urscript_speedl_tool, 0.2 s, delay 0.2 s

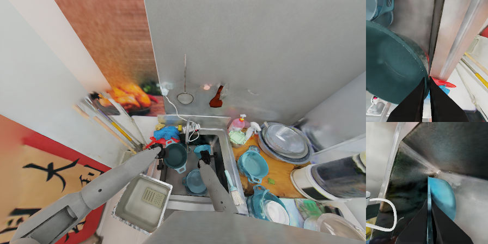R 219 916 372, 34 58 74, 32 67 -67, 5. L -144 758 284, 2 97 25, -100 3 -3, 10. Base. Camera 1092, 0 79 62, 100 0 0

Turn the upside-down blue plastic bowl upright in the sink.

speedl(in_tool([-0.021, 0.010, -0.007, 0.12, 0.03, 0.09]), a=5) # right
rq_move(202) # right
speedl(in_tool([0.000, 0.000, 0.000, 0.00, 0.00, 0.00]), a=5) # left
rq_move(255) # left
set_base([0.000, 0.000, 0.00])
